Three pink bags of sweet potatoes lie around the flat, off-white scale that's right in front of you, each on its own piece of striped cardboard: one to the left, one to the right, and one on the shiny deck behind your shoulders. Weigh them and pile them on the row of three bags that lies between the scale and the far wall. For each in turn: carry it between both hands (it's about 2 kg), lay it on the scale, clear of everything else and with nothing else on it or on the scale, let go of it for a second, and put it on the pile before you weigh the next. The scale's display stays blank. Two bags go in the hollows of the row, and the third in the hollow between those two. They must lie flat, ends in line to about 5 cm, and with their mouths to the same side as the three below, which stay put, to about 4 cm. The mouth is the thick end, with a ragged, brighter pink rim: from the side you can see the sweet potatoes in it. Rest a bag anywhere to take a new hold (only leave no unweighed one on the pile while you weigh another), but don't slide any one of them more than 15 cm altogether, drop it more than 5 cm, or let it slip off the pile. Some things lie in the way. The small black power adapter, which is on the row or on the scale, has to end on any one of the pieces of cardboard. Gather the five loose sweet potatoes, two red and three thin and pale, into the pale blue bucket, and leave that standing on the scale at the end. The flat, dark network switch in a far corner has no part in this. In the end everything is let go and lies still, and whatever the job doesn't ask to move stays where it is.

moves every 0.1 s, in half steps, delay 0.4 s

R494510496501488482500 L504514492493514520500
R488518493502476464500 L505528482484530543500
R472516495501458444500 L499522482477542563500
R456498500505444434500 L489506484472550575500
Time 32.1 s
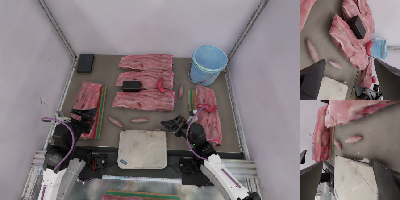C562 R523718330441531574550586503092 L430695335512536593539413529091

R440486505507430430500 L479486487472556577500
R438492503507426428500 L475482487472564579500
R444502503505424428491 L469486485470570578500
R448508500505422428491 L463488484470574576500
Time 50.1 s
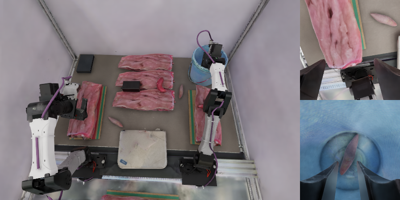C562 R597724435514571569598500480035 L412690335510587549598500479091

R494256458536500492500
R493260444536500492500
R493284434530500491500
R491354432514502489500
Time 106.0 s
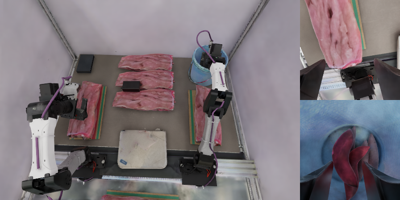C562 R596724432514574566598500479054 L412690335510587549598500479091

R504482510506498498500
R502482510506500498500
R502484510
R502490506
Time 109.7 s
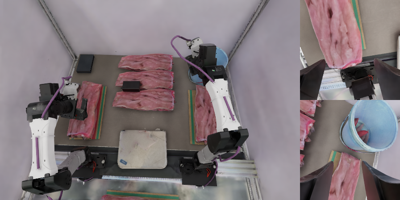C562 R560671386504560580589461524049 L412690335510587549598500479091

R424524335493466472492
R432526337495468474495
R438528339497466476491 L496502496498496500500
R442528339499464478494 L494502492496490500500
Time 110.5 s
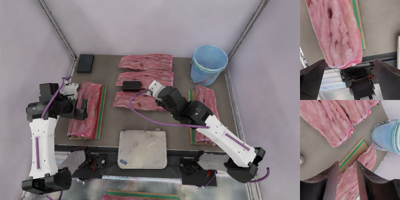C562 R523674338478564574556446563029 L412690335510587549598500480091

R465540348513460479490 L619546388464480492500
R467544349517460479494 L626550380462480494500
R475546349521460479492 L622552376462478496500
R481542351523462483500 L618552376464474500500
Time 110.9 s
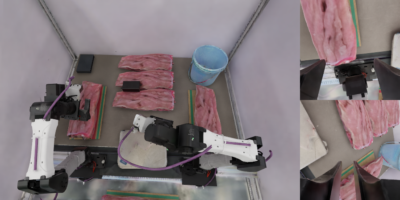C562 R510677314461564566534443575020 L418692331509590543599498485091

R487538352527462485495 L614554374468472504500
R487534352527462489500 L614554372470472507500
R489524350530462493495 L610554371476472509500
R489518350528462497500 L610552375482472507500
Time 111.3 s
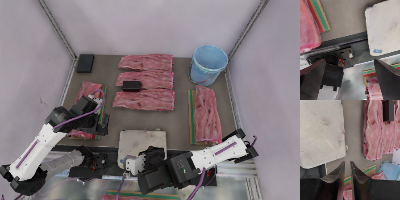C562 R500683286447565555505438578009 L441698312518595527597489476091

R489522350530464497500 L608550373486472505500
R487526352532464498500 L608550369490474502500
R483532355534464498500 L610544365490474498500
R481536355534464498500 L613534360492474494500
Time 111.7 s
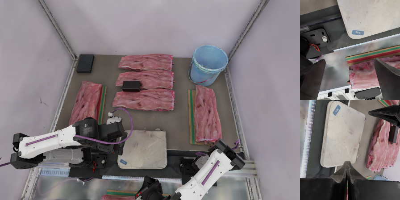C562 R495692254438564546478430568000 L460706287512599509597491476091

R475546355534462500500 L608536365494478494500
R469554355536462500500 L596542369496480496500
R465572364538460502500 L566542407498484500500
R460584370542460502500 L539538440500486502500
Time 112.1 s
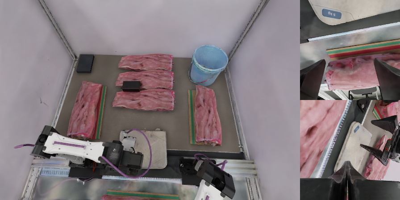C562 R492701228432562539462424553000 L475716266505600505598496480091

R464600408546464500500 L519518475500488500500
R465606436548468498500 L510502492500490500500
R479584483546476496500 L508494500500492498500
R488554511540482498500 L504494500
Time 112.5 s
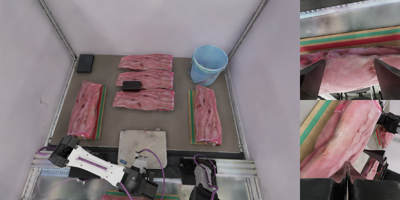C562 R488714207427560534452420537000 L486724249504600504598497483091

R495512516528488503500 L502494502
R499490520520494505500 L502494502
R499480516516496505500 L500496502
R501480516514498505500 L498496502
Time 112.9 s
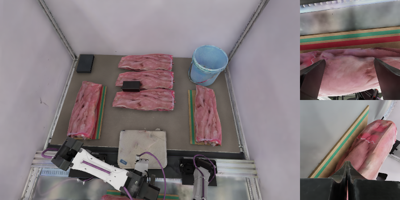C562 R483735197426557534443419512000 L487726247504600503599496487091

R501480518514498505500 L496500504
R503480518514500505500 L494500504
R503482518512500503500 L494500504
R505484514508500502500 L494502504
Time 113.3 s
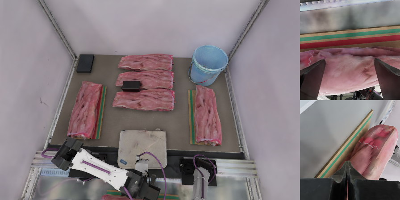C562 R482736197425556534443418508000 L488725246505600503599495488091

R504488510506500500500 L496502504
R504490506
R502490502
R502492498
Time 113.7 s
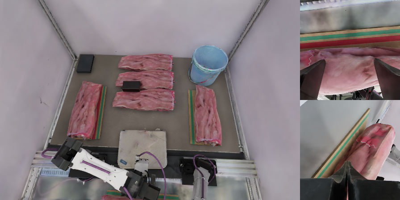C562 R482735198423553536445417505000 L488725247505600503599496489091

R502492496
R500492494
R500492494
R500492494
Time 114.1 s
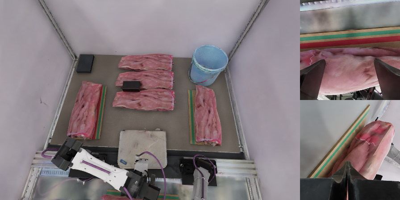C562 R483735200424552538444417502000 L488725247504600504599496489091

R500492494
R500492494
R500494494
R500496494
R500500496
hold
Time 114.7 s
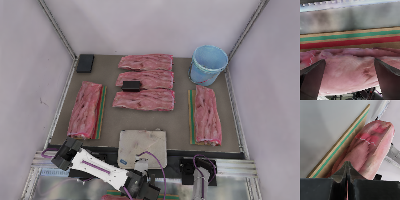C562 R483735200424552538444417502000 L488725247504600504599496489091

hold
hold
R500508506 L511512485490502496500
R501514512500504498500 L525522471480506491500
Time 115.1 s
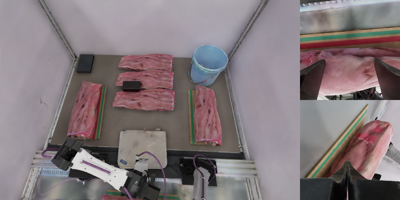C562 R483734199423552537444417502000 L488725247504600504599496489091

R503522524506506496500 L523550469472506493500
R504532534508506496500 L518572467466508496500
R504534540512506493500 L507588480468504502500
R502534546516506491500 L499592484470502505500
R500524540512506493500 L501566480474502503500
R498520538512506495500 L505538474478504501500
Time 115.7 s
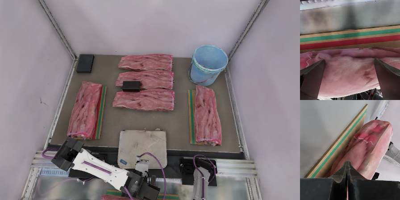C562 R483734199423552537445417504000 L488730246505600498599495488091

R498518536510506496500 L513514469482504497500
R498516532510506496500 L511504469486504495500
R499514528508504496500 L505504476488504499500
R499514526508504496500 L501504482490504498500
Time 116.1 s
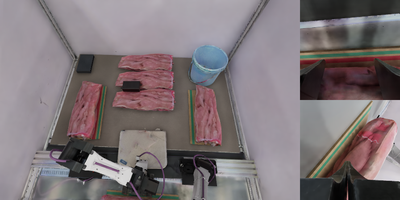C562 R484736202424552539444417502000 L486742246500600490599499489091

R499514524508504496500 L503504484492502498500
R499512524508504496500 L503504484492502498500
R499512522508504496500 L503504484492502498500
R499510516506502498500 L501504484492502500500
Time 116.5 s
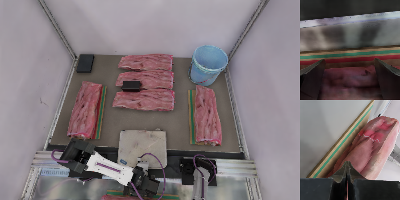C562 R484736203425552540443418501000 L487743244501599487599497488091

R500508508 L501504484492502500500
R502508504 L501502484492502500500
R502506504 L501500486492502500500
R502504504 L499498486492502500500
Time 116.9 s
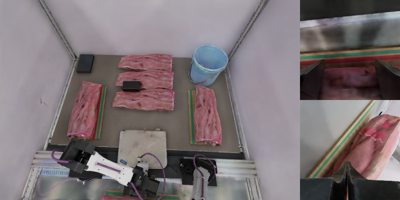C562 R483737205426552542443418501000 L487743244501599487599497488091

R502502504 L499498488494502500500
L499496488494504500500
L499496488494502500500
L499496488494502500500
